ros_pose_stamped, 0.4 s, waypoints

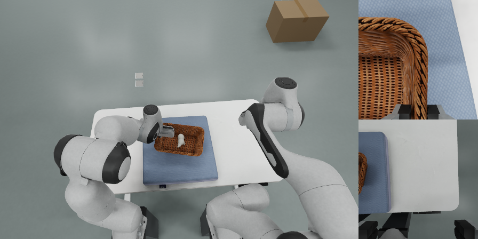R 310 -396 338, 0 0 -100, -1 -100 0, 77. L 425 89 76, 3 0 -100, 19 98 1, 16. Camera -126 -34 1127, 53 -1 -85, -5 -100 -2
right_pose: {position: {x: 0.3103, y: -0.3957, z: 0.3375}, orientation: {x: 1.000, y: -0.003, z: -0.002, w: 0.000}}
right_gripper: {position: 0.0775}
left_pose: {position: {x: 0.4249, y: 0.0889, z: 0.0764}, orientation: {x: 0.097, y: 0.995, z: 0.002, w: 0.014}}
left_gripper: {position: 0.0160}

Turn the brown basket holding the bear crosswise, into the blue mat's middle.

right_pose: {position: {x: 0.3102, y: -0.3957, z: 0.3376}, orientation: {x: 1.000, y: -0.003, z: -0.002, w: 0.001}}
right_gripper: {position: 0.0780}
left_pose: {position: {x: 0.3909, y: 0.1031, z: 0.0763}, orientation: {x: 0.032, y: 0.999, z: -0.002, w: 0.000}}
left_gripper: {position: 0.0105}
